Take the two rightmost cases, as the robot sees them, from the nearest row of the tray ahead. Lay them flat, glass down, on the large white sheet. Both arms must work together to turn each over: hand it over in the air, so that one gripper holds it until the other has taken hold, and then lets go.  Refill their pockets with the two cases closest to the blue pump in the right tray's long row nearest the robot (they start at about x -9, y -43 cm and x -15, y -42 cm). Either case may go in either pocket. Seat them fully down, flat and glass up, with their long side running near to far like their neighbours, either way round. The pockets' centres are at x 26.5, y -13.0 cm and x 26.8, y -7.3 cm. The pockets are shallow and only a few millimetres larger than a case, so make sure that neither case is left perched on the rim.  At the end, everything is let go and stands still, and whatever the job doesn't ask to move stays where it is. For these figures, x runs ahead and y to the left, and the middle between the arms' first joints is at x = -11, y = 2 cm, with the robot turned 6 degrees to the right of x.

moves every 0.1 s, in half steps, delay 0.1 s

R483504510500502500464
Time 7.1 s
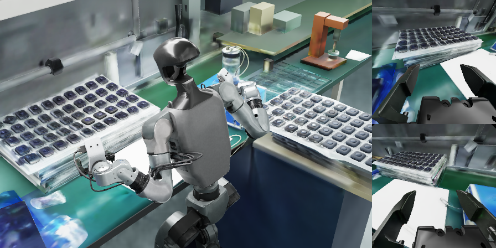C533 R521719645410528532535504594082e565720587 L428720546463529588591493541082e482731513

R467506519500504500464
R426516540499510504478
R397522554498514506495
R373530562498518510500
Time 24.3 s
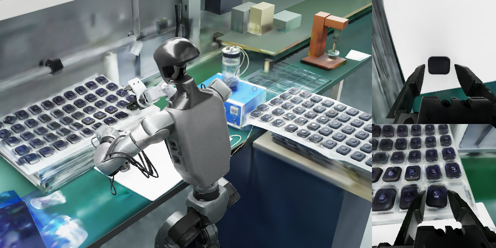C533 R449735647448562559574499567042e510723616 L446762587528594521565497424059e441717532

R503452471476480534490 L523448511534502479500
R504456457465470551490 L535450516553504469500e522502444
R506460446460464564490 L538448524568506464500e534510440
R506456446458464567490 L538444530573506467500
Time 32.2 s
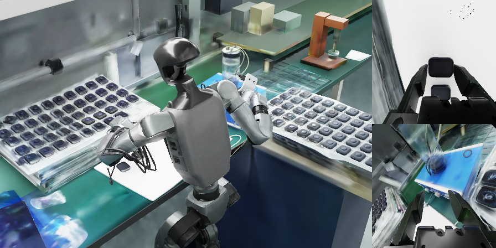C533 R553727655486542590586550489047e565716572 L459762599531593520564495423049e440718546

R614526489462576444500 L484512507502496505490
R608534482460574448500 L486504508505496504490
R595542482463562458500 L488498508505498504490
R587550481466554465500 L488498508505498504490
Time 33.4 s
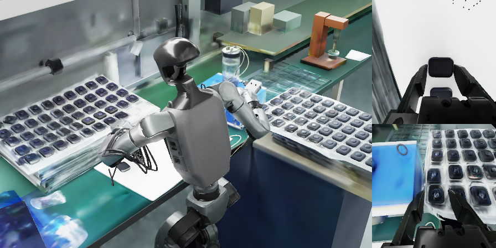C533 R574740652551564558574501433047e566719586 L459766599531593519564494423049e441719546

R519492497502504494500 L488498508503496503490
R513494499 L488498508502496505490
R506496500 L488498508502496505490
L488498508505498504490
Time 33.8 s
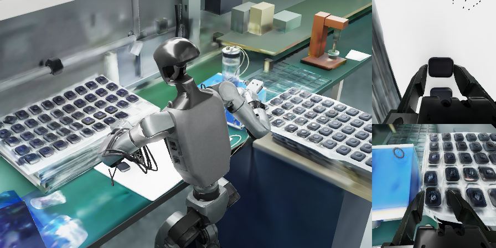C533 R576740652554562557573500432047e567719585 L459766599531593519564494423049e441719546

L488498508505498504490
L488498508505498504490
L488498508505496504490
L488498508504496506490
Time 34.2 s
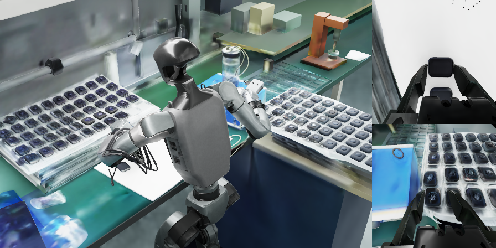C533 R576740652554562557573500432047e566719585 L459766599531593519564494423049e441719546

R497504507 L488498508504496506490
R492506514 L488498508502496505490
R493518512 L488498508503498503490
R493528506 L489498506
R497532501 L489498506505498504490
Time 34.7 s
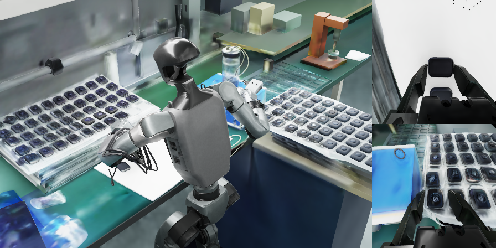C533 R576741654554562557573500431047e566720587 L459766599531593518564494423049e441719546

R496532500 L489498506505496504490
R496526500 L488498508504496506490
R496522500 L488498508503496503490
R496516500 L489498506503496503490
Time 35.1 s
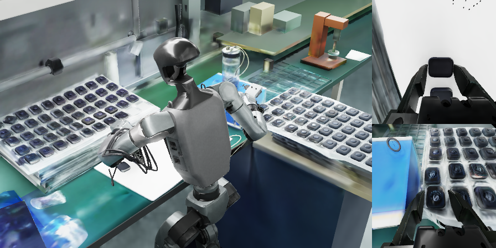C533 R576745654554562557573499431047e564722586 L459766599531593519564494423049e441719546

R496514500 L489498506503498503490
R494512500 L489498506503498503490
R494512500 L489498506503498503490
R494508500 L489498506504496506490
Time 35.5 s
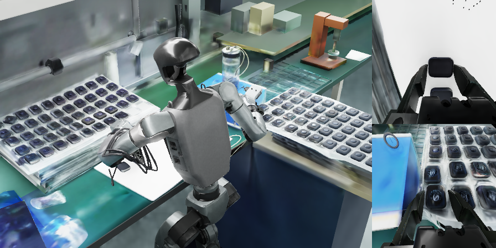C533 R576747654555561557573499431047e563722585 L459766599531593519564494423049e441719546

R494506500 L489498506504496506490
R494506500 L489498506502496505490
R494506500 L487498506
R494506500 L489498506
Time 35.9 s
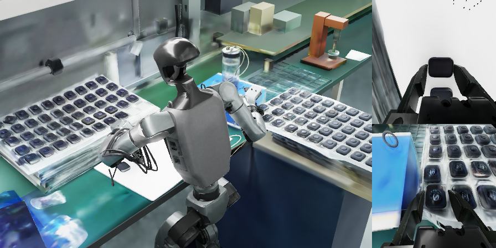C533 R576747654555561557573499431047e563722585 L459766599530593519564495424049e441719546

R494504500 L495496502
R496504500 L495496502
R494504500
R496504499
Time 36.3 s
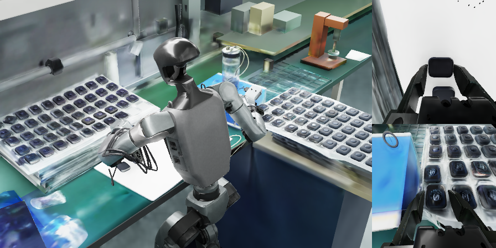C533 R576747654555561557573499431047e563722585 L458766600528594520565497424049e441719546

R498504499
R498504499
R498504499 L500500500
R498504499 L500504500
R498504499 L500506500
R498504499 L500508500
R498504499 L503508499
R498504499 L503508499
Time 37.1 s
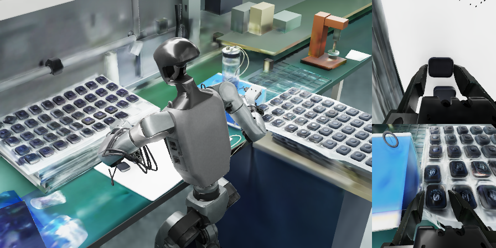C533 R576747654555561557573499431047e563722585 L457766600528594520565497424049e441719546

R498504499 L503510499
R498504499 L500500500
R498504499
L501500498
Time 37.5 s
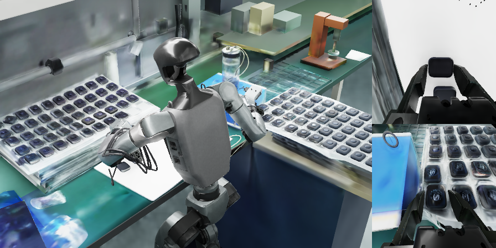C533 R576747654555561557573499431047e563722585 L457766600528594520565497424049e441719546

R498504499
R498504499
R498504499
R498504499
R498502499500500500481 L506500496500500500514
R498502499500500500481 L509500493500500500512
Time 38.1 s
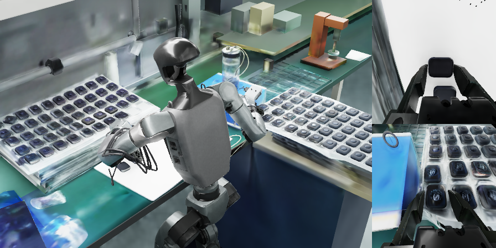C533 R576747654555561557573499431044e563722585 L457766600528594520565497424050e441719546

R498492499499500502488 L507490494500500500508
R498482499497500501488 L503482497
R498468499497500501489 L501468498
R500454500 L503460499
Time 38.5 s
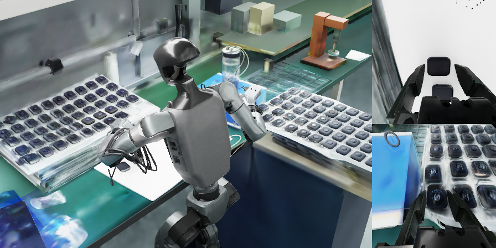C533 R575747653554563557573499432040e564722586 L457764599527594521565498424059e440718546

R506440502 L501448496
R506434502 L504442495
R493434506507494498490 L486442464504494491500
R483434510511488500490 L470444434508490486500
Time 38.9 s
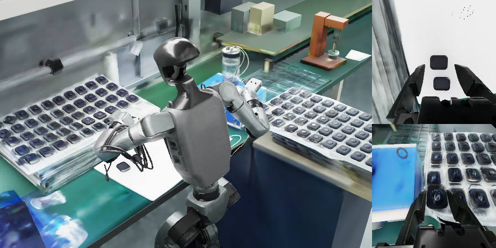C533 R575738654553563557574499433040e566719588 L456754598527594521566498425059e438714544

R444436527522464504490 L458454415513486484500
R409438541533442509490 L462454421520490482500
R378450547535432509490 L462462433519490484500
R369458543531432508490 L465460452521494489500
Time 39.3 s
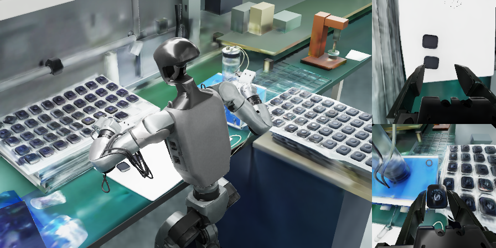C533 R563729659533557575588510453040e568717590 L449749582533590528573494432059e439710526

R358472539522440504490e491506539 L472468474517496494500
R353482530514444503490 L481478484512496496500
R344492525506452502490 L489486496508498497500
R344500520502456501490 L495494496
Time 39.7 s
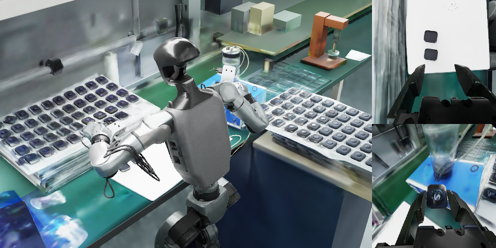C533 R537725665498548588598519491040e565719597 L444745577535586536575498434059e442706516

R347506513497460497490
R351514506494462493490
R350514493495464490490
R351514485496464488490 L501502496e497486497
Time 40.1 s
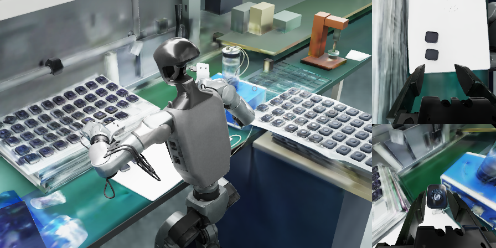C533 R508725668474548584596521518040e554722612 L444744577535586537575498434059e443706516

R354510473500464485490 Le496486499
R354512462498462482490 L503502499
R357510448502462479490
R362508441502464477490
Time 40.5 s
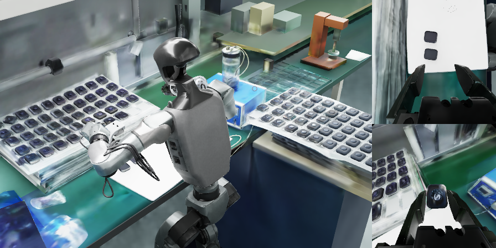C533 R480726662457551574590515542040e537722622 L444744576536586537575497434059e442704515

R368508437504466478490
R372510437504466478490
R399522452502472479490
R423532466501480481490
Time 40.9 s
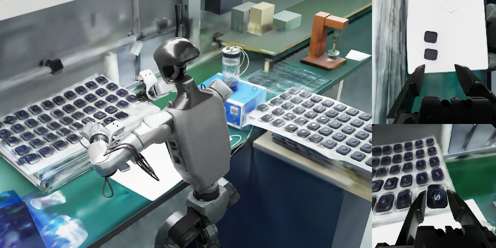C533 R456728650447557562578505562040e519719624 L444744576536586537575497434059e442704516

R460534486499492487490
R481524499500498494490
R494506509
R494492509
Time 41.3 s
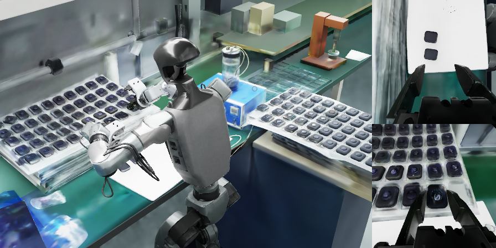C533 R449736646448564557574499568040e513718623 L444744576536586537575497434059e442704516

R493484508505502504490
R494482509504502506490
R494482509504502506490
R493480506502502505490
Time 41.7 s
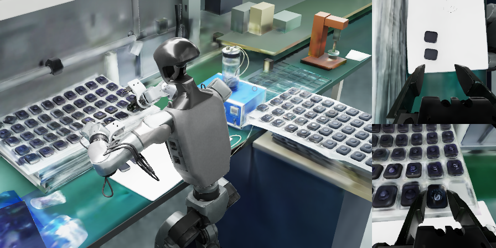C533 R449736646448564557573499568040e513718623 L444744576536586537575497434059e442704516

R495484507
R498488506
R499496502
hold
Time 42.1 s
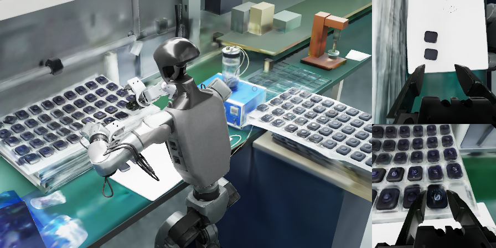C533 R449735647447562558574499568040e513718623 L444744576536586537575497434059e442704516

hold
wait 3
R498510499500494500490
R496520499500488500490
R499526497501490498490
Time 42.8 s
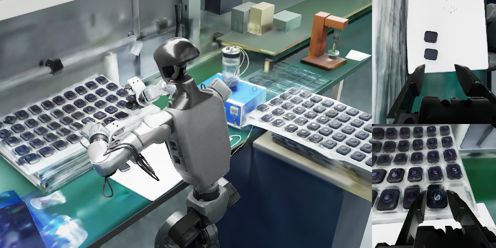C533 R448735647446562557573500569040e513718623 L444744576536586537575497434059e442704516

R500526500
R501520498
R501516498
R501514498
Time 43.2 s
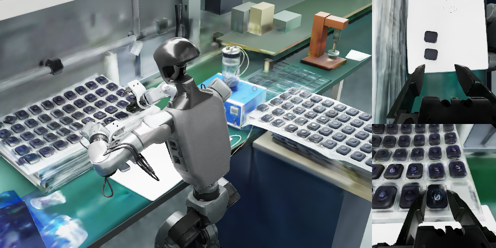C533 R448738647445562556571499571040e514718623 L444744576536586537575497434059e442704516

R501512498
R501510498
R501506498
R501506496
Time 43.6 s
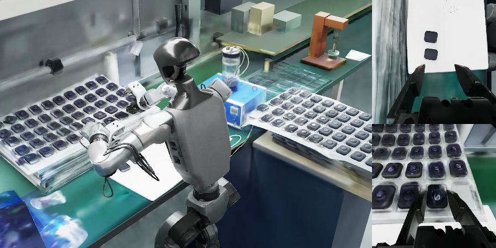C533 R448739647445562556571499571040e515719623 L444744576536586537575497434059e442704516

R501506496
R500506496
R499502497
hold
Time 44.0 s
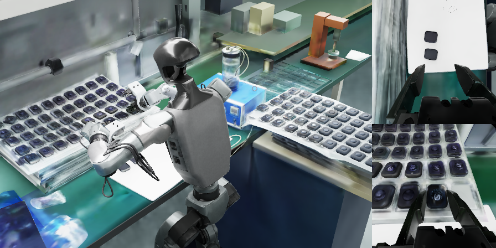C533 R448739647445562556571499571040e515719623 L444744576536586537575497434059e442704516

hold
hold
R501502498500500500514
R501502498500500500507
R500492500
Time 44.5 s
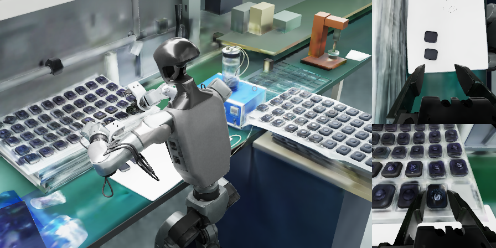C533 R448739647445562556571499571046e515719623 L444744576536586537575497434059e442704516

R500482500
R500466500
R498452499
R514448508499504504500
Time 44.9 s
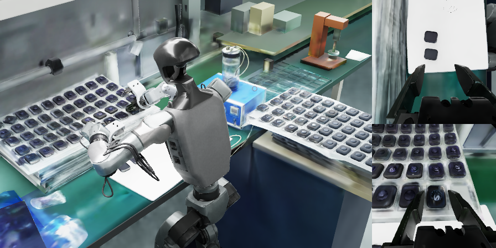C533 R448736647445562556571498571047e514718624 L444744576536586537575497434059e442704516

R533448515500508506500
R584458537502522512500
R626472556502534516500
R653478569503542519500
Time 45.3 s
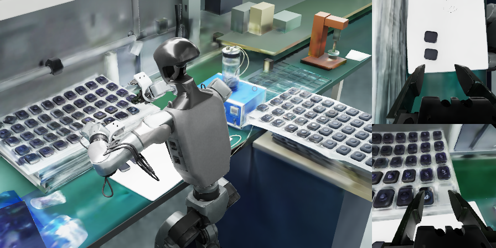C533 R458730651449561561577500564047e519718625 L444744576536586537575497434059e442704516

R650470567506544524500
R654472563506546522500
R656472557509546521500
R660472548509548516500
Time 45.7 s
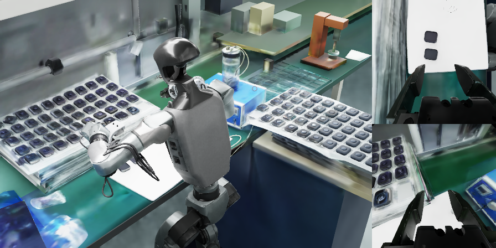C533 R487730662464556575591505540047e540722621 L444744576536586537575497434059e442704516

R664470541510550513500
R668472527508552507500
R671472518508552501500
R673474503507554498500
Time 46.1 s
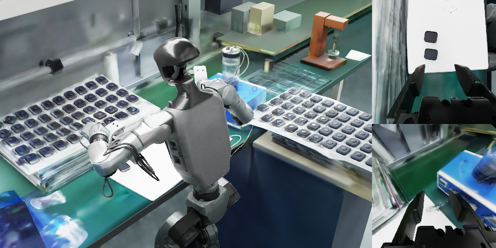C533 R516728667487552584599508511047e556721611 L444744576536586537575497434059e442704516

R671478492504556495500
R668488476502558494500
R670494468500558494500
R666506449497560497500
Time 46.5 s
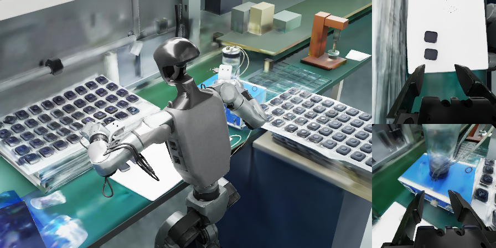C533 R546727664517552584597505477047e566719598 L444744576536586537575497434059e442704516

R660510438495562496500
R650522426492560499500
R644528419492560499500
R620540431489548500500
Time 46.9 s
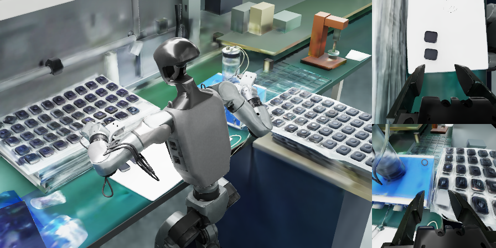C533 R571731653545557569583503444047e567718584 L444744576536586537575497434059e442704516

R594546447489538500500
R557540471492520499500
R534532483494512500500
R516516491496504499500
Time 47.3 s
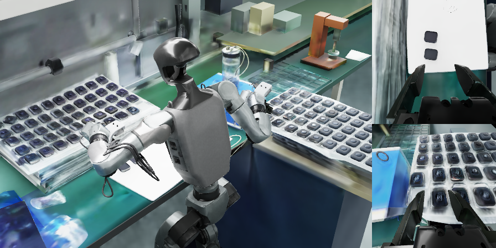C533 R583739645555562556571501429047e565718577 L444744576536586537575497434059e442704516

R514506492
R514500492
R514498492498502495500
R514496492498504495500
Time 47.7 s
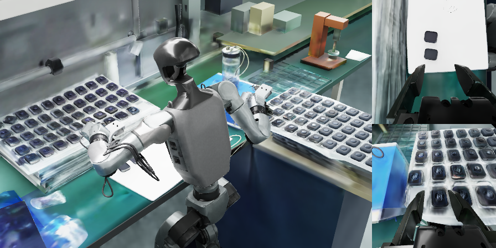C533 R584741645554563556571502429047e565719577 L444744576536586537575497434059e442704516

R514496492498504495500
R510496495
R508498497
R505498498
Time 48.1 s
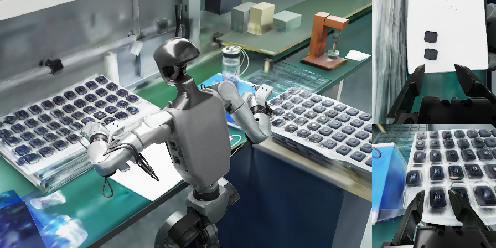C533 R585741644556562555570500429047e565719577 L444744576536586537575497434059e442704516

hold
hold
hold
R500508500500496500500
R499518497
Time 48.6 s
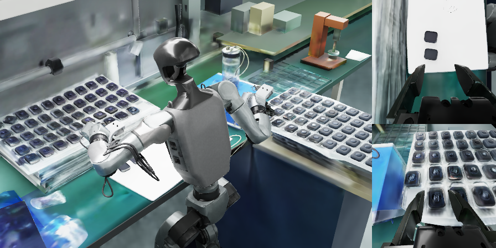C533 R585741644556562555570500428047e565719576 L444744576536586537575497434059e442704516

R500524496
R499524497
R498520499
R497516501
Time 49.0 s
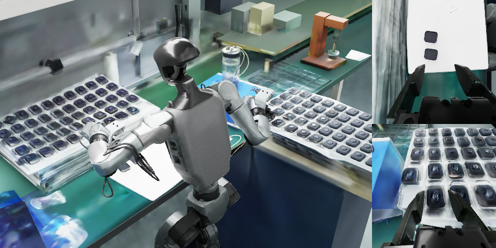C533 R586744643556562555571499429047e564719575 L444744576536586537575497434059e442704516

R498514499
R498512499
R496510499
R496508500
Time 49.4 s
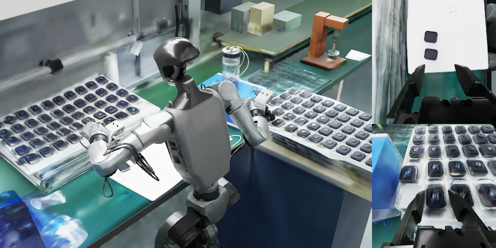C533 R586746643556561555571499429047e563720575 L444744576536586537575497434059e442704516

R496506499
R498506499
R498504499
R498504499
R498502499
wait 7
R498502499500498500481
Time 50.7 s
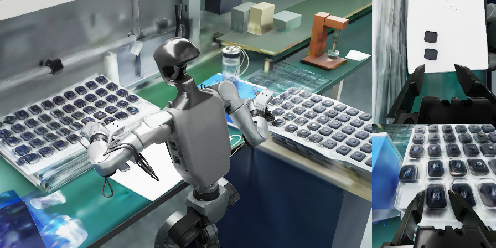C533 R586747644556562555571499429047e563720575 L444744576536586537575497434059e442704516

R498502499500498500481
R498502499500498500488
R497502501499498502488
R497502501499498502488
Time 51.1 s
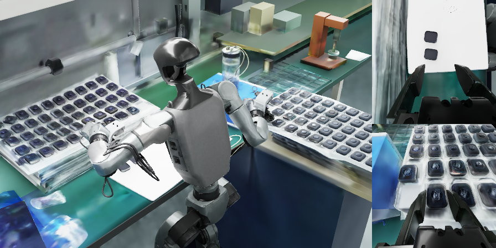C533 R586747643556561555571499429040e562720575 L444744576536586537575497434059e442704516

R500492500
R500480500
R500466500
R500452500
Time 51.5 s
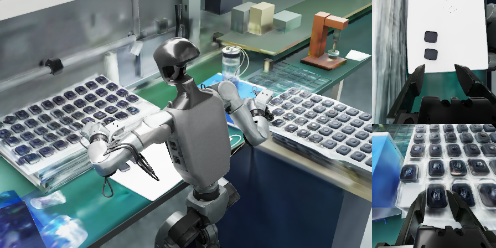C533 R585746643554563556572499430040e563719575 L444744576536586537575497434059e442704516

R494438509506496496490
R485432518506492496490
R448426546514474492490
R417426568518458492490
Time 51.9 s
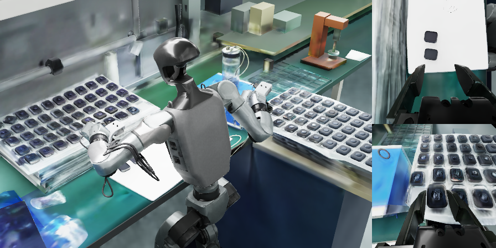C533 R582737646552561560575500434040e567716577 L444744576536586537575497434059e442704516

R390432577521446491490
R380444575518444492490
R366464561512446496490
R355476552509446499490
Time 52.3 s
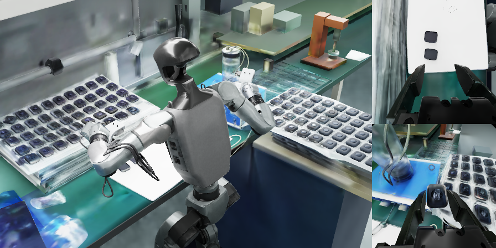C533 R563726659532551580592502462040e569715588 L444744576536586537575497434059e442704516

R349494535503450503490
R346504525500454504490
R344514514497456503490
R344518508495458502490
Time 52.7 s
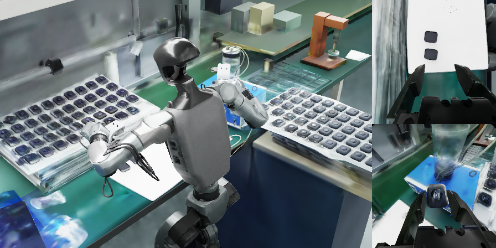C533 R536725666503550587600506493040e565718602 L444744576536586537575497434059e442704516

R347518500496458499490
R348516494495456496490
R351510486497454492490
R352506483497454492490
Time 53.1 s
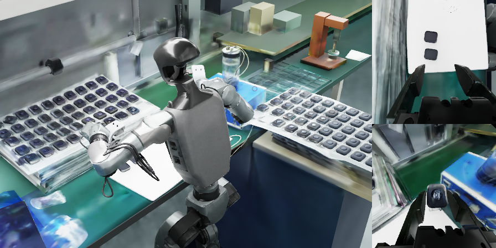C533 R507727666476552582597509522040e553721615 L444744576536586537575497434059e442704516

R351504474498454488490
R351500469501452487490
R354502466499452487490
R360502468499454487490
